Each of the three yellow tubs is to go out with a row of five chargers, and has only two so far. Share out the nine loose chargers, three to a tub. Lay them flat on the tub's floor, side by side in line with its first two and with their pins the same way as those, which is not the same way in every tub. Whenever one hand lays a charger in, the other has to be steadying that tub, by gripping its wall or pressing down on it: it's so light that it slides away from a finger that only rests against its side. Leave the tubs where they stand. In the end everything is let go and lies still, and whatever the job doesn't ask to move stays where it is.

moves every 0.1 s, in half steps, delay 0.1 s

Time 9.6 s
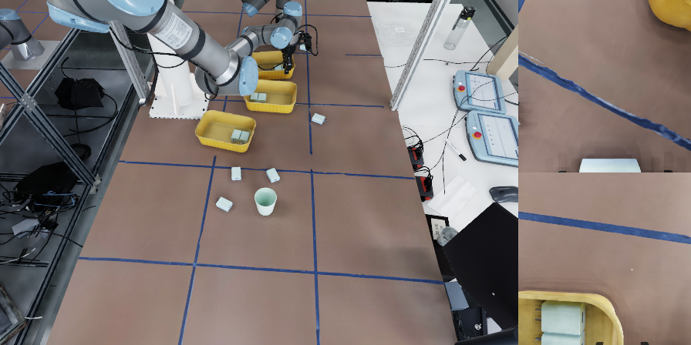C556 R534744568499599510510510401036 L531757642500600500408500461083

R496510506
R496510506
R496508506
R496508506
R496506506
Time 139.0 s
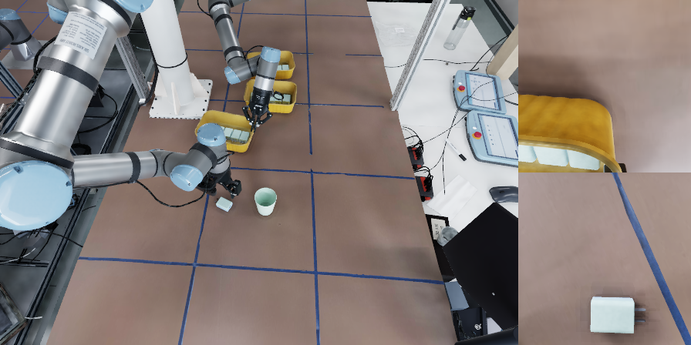C556 R471744393501600500411500546078 L495746471477582448596511475008

hold
hold
hold
hold
hold
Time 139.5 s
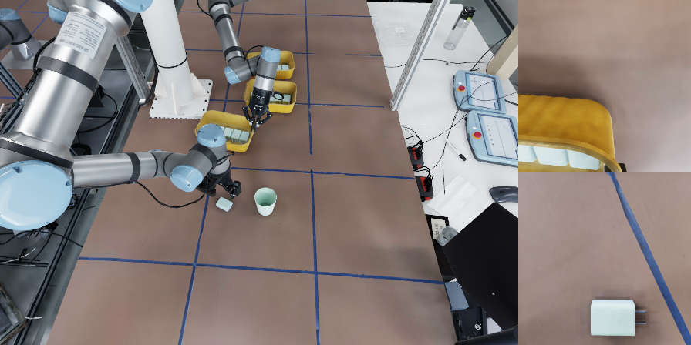C556 R470744393500600500412500548078 L495746471477582448596511475008

hold
R498508496
R493518488
R491526483
R489534481
R489538481
R489540481
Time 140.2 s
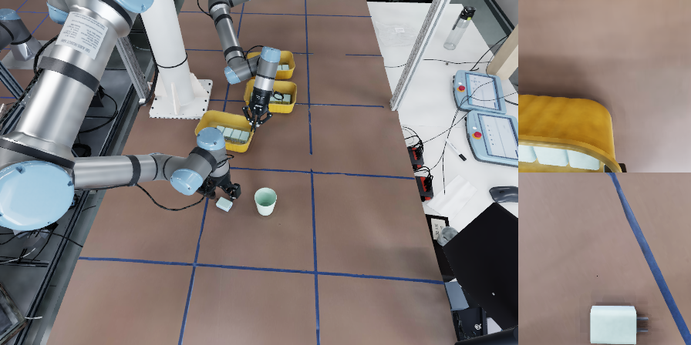C556 R470747391500600500412500548078 L495746471477582448596511475008

R491542485
R495544490
R498542494
R498540496
R498534498
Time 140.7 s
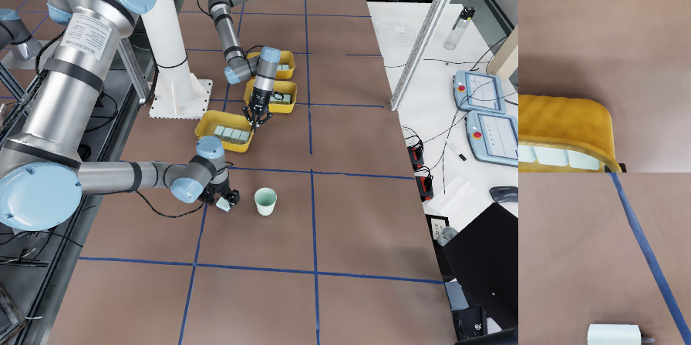C556 R469754389500600500412500548078 L495746471477582448596511475008

R498528500
R500520500
R500514500
R500510500
R500506500
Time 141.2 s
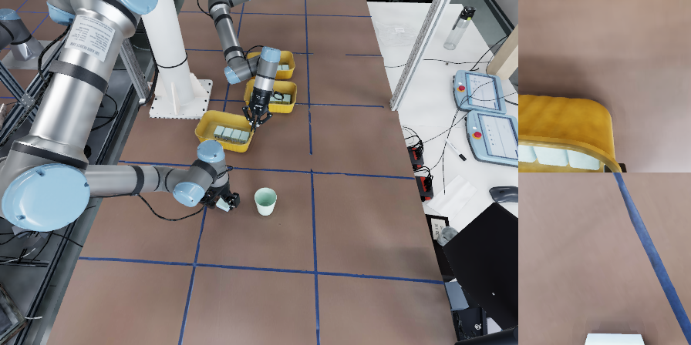C556 R469757389500600500412500548078 L495746471477582448596511475008

R498502502500500500466
R498500502500500500466
R498498502500500500466
hold
R500488500500500500482
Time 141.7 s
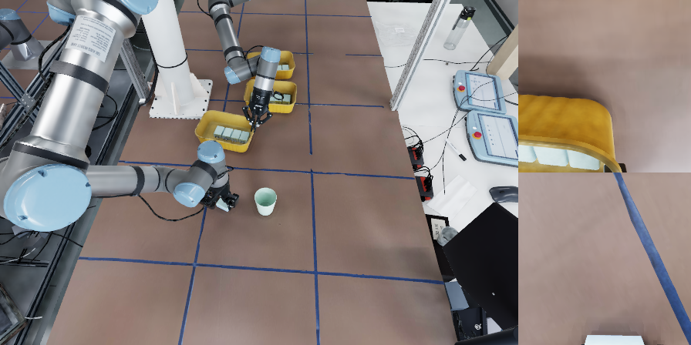C556 R469758389500600500412500548062 L495746471477582448596511475008

R500480500500500500482
R500460498500500500482
R500442496
R494426530
R488414565
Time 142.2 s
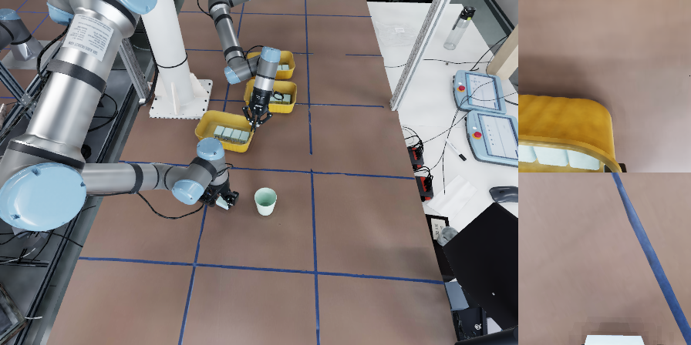C556 R469754390500600500412500548062 L495746471477582448596511475008

R482408595
R477404618
R476404628
R474404632
R474402634500484500490
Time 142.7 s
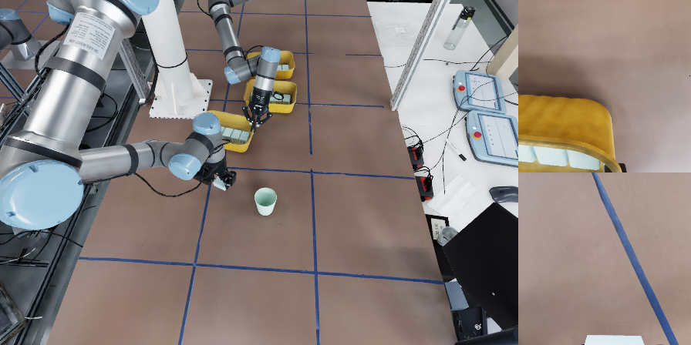C556 R466740404500600500412500548062 L495746471477582448596511475008

R475402638500466500490
R481426605500428500490
R486448571500394500490
R493470541500368500490
R497484520500352500490
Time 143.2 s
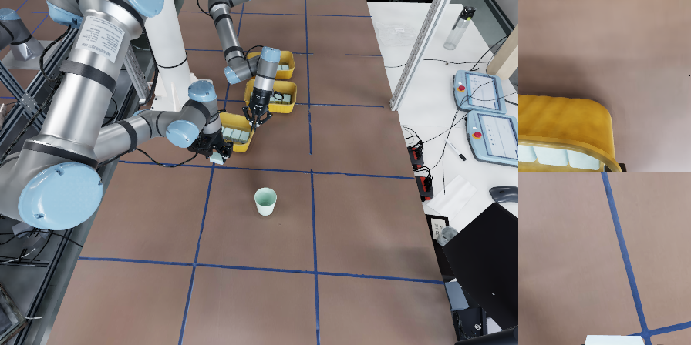C556 R463728422500600500402500518062 L495746471477582448596511475008

R499492510500382500490
R500496504500418500490
R500498502500454500490
R500498502500478500490
R500498500500490500490
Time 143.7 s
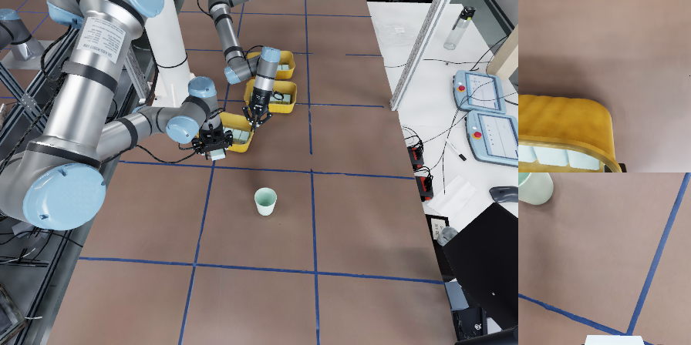C556 R463727423500600500405500469062 L495746471477582448596511475008

R500500508500490500490
R502510530500482500490
R502522564500466500490
R498534602498446500490
R493546641498426500490
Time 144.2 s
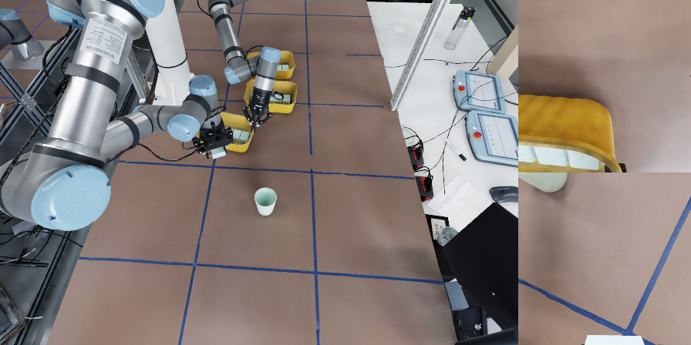C556 R463728428500600500409500458062 L495746471477582448596511475008

R485548673498410500490
R474546698500400500490
R463540711500396500490
R455530709500398502490
R450520695500406500490
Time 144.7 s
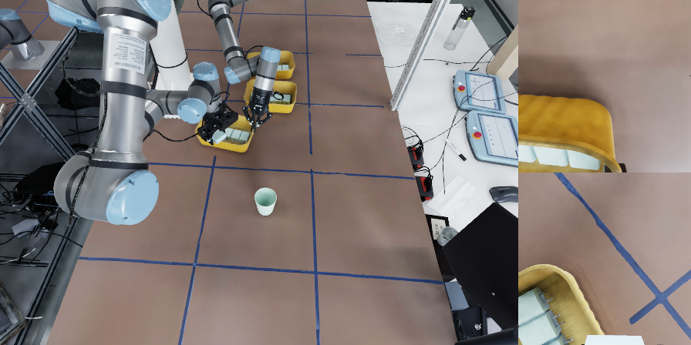C556 R460735455501600500440500420062 L495746471477582448596511475008

R450510669500418500490
R460504629500438500490
R471502584500460500490
R481500547500478500490
R489502523500490500490
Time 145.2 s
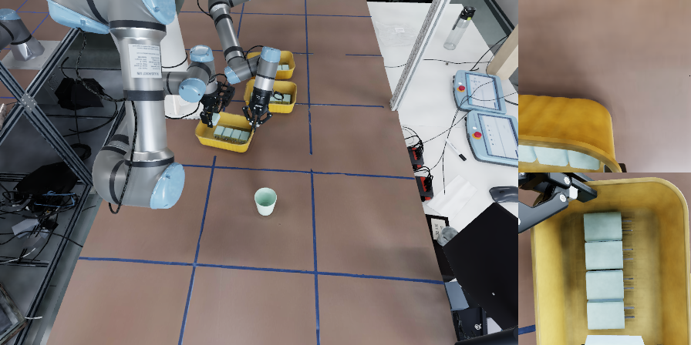C556 R454736476500600500472500404062 L495746471477582448596511475008

R495502510
R496502504
hold
hold
hold
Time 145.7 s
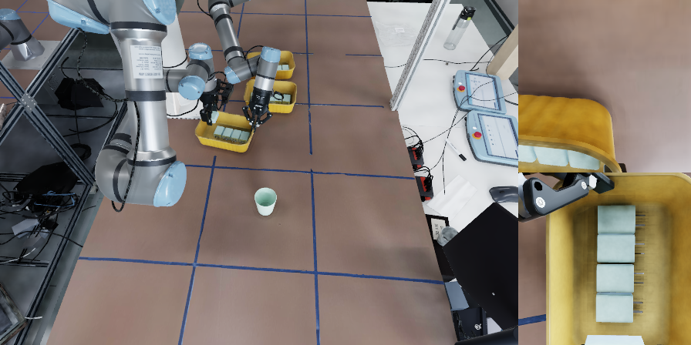C556 R453736478500600500475501403062 L495746471477582448596511475008

hold
hold
hold
R498510500
R492518500
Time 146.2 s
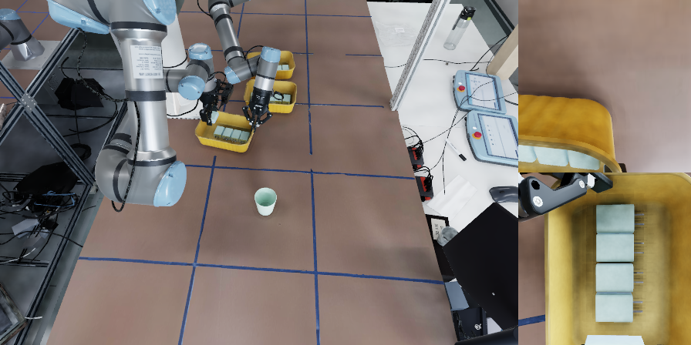C556 R453736478500600500474500404062 L495746471477582448596511475008

R488528503
R484534503
R482536503
R482538503
R482538503
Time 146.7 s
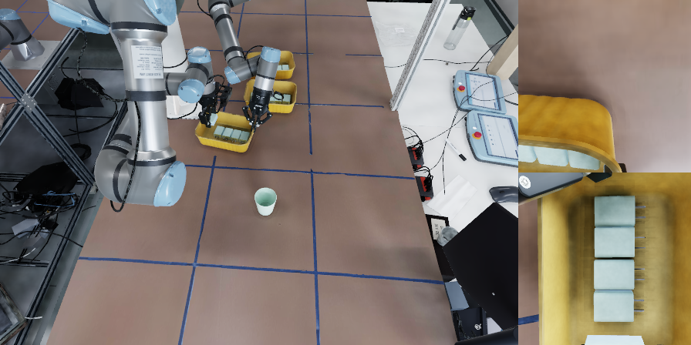C556 R451741478500600500474500404062 L495746471477582448596511475008

R482538503
R482540503
R482540503
R486540503
R488542503
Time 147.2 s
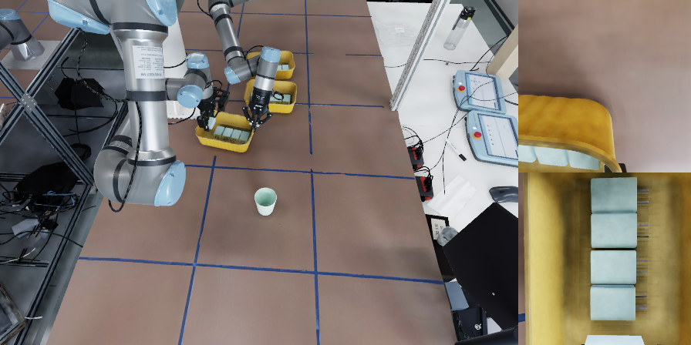C556 R449747479500600500474500404062 L495746471477582448596511475008

R494542500
R498542500
R502540502
R504538502
R504530502
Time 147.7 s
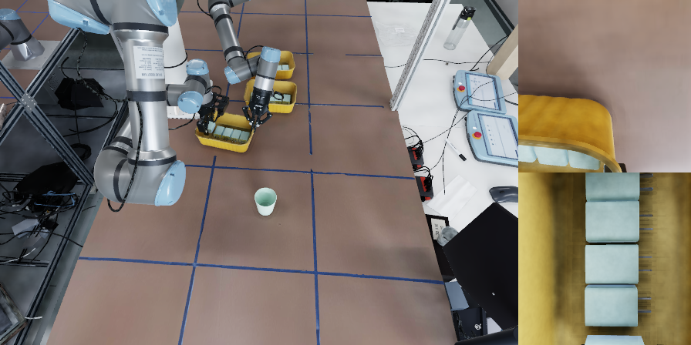C556 R448753478500600500474500404062 L495746471477582448596511475008

R504526502
R504518500
R504512500
R504508500500500500514
R504504502500500500508
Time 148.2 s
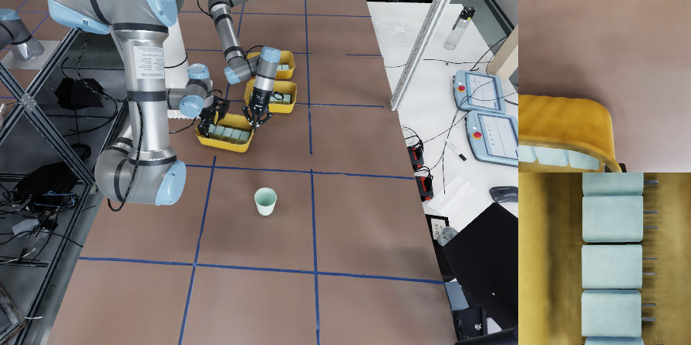C556 R448756478500600500474500404062 L495746471477582448596511475008

R502502502500500500508
R502500502500500500508
R502490502
R502482502
R502462500
